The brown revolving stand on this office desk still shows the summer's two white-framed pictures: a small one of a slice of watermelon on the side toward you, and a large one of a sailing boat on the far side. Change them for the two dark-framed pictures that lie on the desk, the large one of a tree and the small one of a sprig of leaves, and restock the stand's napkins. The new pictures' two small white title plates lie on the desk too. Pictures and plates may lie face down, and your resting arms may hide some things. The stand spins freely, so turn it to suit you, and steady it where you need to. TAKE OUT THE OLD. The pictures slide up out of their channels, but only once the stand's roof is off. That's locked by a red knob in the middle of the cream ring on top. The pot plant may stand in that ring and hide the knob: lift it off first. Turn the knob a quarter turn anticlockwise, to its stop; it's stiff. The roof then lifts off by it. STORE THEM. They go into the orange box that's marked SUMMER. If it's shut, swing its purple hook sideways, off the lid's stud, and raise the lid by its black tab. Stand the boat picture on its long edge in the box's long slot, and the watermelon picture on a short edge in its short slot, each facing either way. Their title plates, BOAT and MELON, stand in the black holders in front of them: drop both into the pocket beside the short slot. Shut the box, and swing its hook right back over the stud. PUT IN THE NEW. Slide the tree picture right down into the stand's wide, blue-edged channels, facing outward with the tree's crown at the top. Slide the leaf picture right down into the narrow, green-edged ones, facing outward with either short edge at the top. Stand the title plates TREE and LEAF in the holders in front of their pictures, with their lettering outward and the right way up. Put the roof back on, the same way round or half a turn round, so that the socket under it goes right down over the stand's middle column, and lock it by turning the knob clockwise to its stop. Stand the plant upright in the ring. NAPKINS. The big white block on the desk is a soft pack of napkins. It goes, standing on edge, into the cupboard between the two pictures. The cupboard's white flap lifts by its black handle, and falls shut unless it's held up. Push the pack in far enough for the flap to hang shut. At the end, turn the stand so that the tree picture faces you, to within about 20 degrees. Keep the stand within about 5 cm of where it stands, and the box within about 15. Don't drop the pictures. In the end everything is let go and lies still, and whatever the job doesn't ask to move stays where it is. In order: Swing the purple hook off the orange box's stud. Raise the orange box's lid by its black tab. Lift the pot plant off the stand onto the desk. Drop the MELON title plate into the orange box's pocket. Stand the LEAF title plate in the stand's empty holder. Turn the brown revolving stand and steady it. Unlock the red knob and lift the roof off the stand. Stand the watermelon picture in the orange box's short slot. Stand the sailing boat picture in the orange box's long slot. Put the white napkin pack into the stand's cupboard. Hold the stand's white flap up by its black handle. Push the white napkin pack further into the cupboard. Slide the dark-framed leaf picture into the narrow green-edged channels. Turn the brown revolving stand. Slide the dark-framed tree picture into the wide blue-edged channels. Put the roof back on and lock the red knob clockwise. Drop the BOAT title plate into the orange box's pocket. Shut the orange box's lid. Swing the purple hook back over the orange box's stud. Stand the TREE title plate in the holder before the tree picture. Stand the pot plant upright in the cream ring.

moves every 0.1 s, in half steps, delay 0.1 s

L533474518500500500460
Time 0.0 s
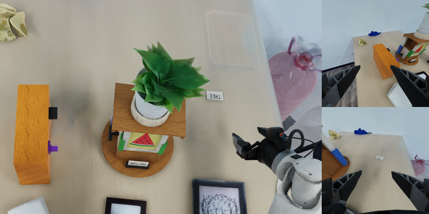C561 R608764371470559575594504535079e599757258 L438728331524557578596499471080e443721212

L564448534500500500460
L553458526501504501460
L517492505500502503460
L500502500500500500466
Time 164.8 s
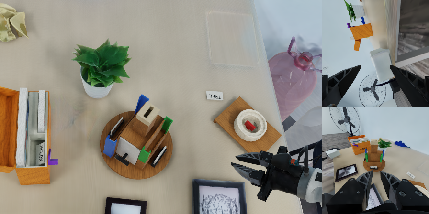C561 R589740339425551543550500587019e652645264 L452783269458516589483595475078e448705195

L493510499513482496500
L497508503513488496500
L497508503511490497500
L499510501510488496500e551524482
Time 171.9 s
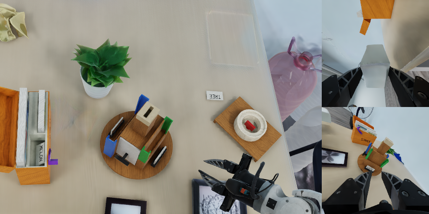C561 R571753340433548556528447580025e660667271 L447778277430500572500600500054e483719183

R443540492522494488500
R446542492524496490500
R442534511530500492500e465712413
R428522522532498492500e450660465
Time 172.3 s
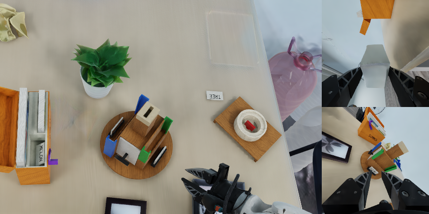C561 R561763337435548559512430570025e663701259 L447778277430500572500600500054e483719183

R426510528534494491500
R433512527534492488500
R434520522532492487500
R434524520531492485500
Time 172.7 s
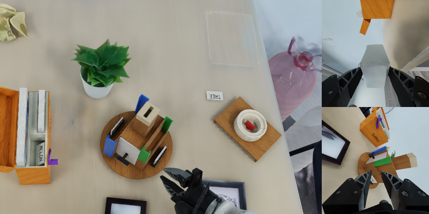C561 R548769340436540566500415552025e654725256 L447778277430500572500600500054e483719183

R458512512517496494500
R463508512514496494500
R462516511518496490500
R458518509517496491500
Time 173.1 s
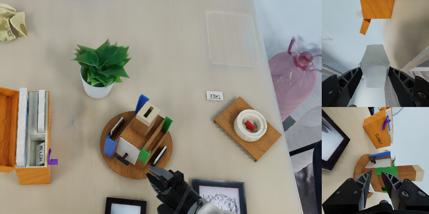C561 R540773342436535568491408539025e647734258 L447778277430500572500600500054e483719183

R475506509511496497500
R479504507508498497500
R480508506511498494500
R477508503510496496500
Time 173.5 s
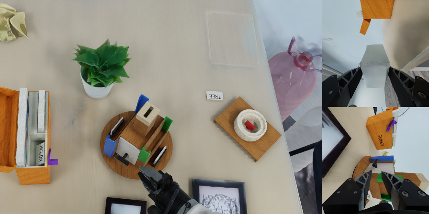C561 R534776344436532570486406531025e642738260 L447778277430500572500600500054e483719183

R483506506507498496500
R485504505506498497500
R487502504504498499500
R489502503504498499500
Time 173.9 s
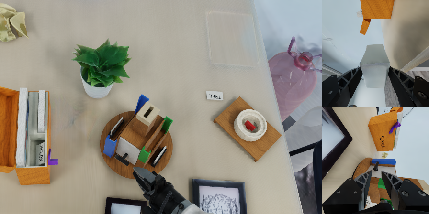C561 R531777344436531570482405526025e639741261 L447778277430500572500600500054e483719183

R489502503506498497500
R487504502506500497500
R492502503
R493500502
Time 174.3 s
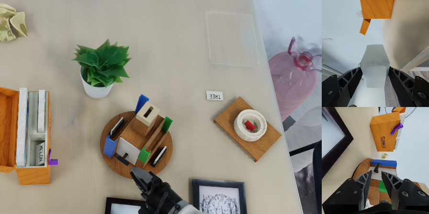C561 R530778344436530571480405522025e638742262 L447778277430500572500600500054e483719183

R497498503
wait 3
R490504510
R483508517
R482506519
